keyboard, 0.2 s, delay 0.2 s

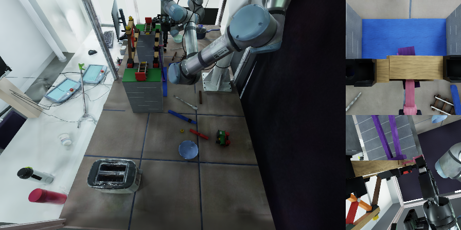R -69 556 1292, -25 -3 -97, 93 -28 -24, 44. L -55 643 1119, -7 100 0, -2 -1 100, 17. Camera 1019, 1 82 57, 100 -1 0

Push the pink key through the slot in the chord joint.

R> x1 L> a3 x16
